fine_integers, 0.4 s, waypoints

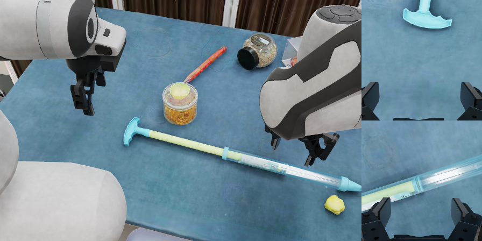R 376 -66 93, -2 -2 -100, -29 -96 3, 64. L 363 383 113, 0 0 -100, -98 -18 0, 85. Camera -111 8 722, 60 21 -77, 33 -94 0
37644,-6556,9306,30804,-4632,-190,6408,36318,38279,11250,24165,-20062,48,8490

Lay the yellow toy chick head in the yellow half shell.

33171,-18049,6764,31360,-1243,-27,6419,36321,38270,11251,24161,-20067,56,8500
